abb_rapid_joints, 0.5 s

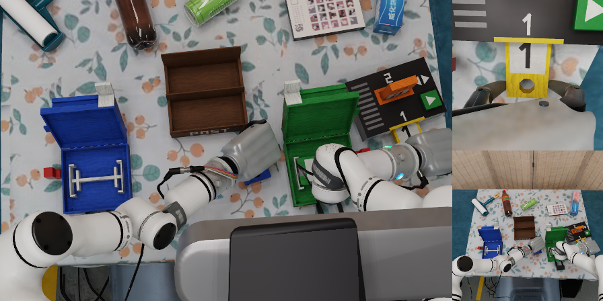R joints 59 -103 30 -61 34 98 -43, 379 -398 28, 14 10 -98, 28 -96 -5, 54, tips -9 66 129, -8 140 137, -14 92 79, -32 91 75, -51 96 71. L joints -77 -106 -9 -68 50 31 61, 400 -70 13, 17 10 -98, 42 -91 -2, 55, tips -4 60 136, -3 135 144, 8 87 85, 26 89 81, 44 95 78. Camera 203 -7 1102, 19 -1 -98, -8 -100 0
T_ROB_R: MoveAbsJ [58.8,-102.7,30.4,-60.5,33.7,97.7,-42.6], vmax, fine, tool0;
T_ROB_R: g_MoveTo 53.7;
T_ROB_R: Set_thumb [-8.6,66.2,129.4];
T_ROB_R: Set_index [-7.9,140.1,136.6];
T_ROB_R: Set_middle [-14.4,91.5,79.4];
T_ROB_R: Set_ring [-32.2,91.1,74.6];
T_ROB_R: Set_little [-51.3,96.2,71.4];
T_ROB_L: MoveAbsJ [-76.8,-106.1,-8.5,-68.1,49.9,31.1,60.8], vmax, fine, tool0;
T_ROB_L: g_MoveTo 54.5;
T_ROB_L: Set_thumb [-3.5,60.3,136.3];
T_ROB_L: Set_index [-2.5,135.2,144.4];
T_ROB_L: Set_middle [8.0,86.9,85.5];
T_ROB_L: Set_ring [25.6,88.6,80.8];
T_ROB_L: Set_little [44.2,95.0,78.0];

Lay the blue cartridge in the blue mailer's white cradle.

T_ROB_R: MoveAbsJ [58.8,-103.1,30.4,-60.3,33.4,97.8,-42.3], vmax, fine, tool0;
T_ROB_R: g_MoveTo 74.1;
T_ROB_R: Set_thumb [-8.3,61.9,129.6];
T_ROB_R: Set_index [-7.9,145.0,136.9];
T_ROB_L: MoveAbsJ [-76.8,-106.1,-8.5,-68.1,49.9,31.1,60.9], vmax, fine, tool0;
T_ROB_L: g_MoveTo 9.4;
T_ROB_L: Set_index [-2.5,135.2,144.3];
T_ROB_L: Set_ring [25.6,88.6,80.9];
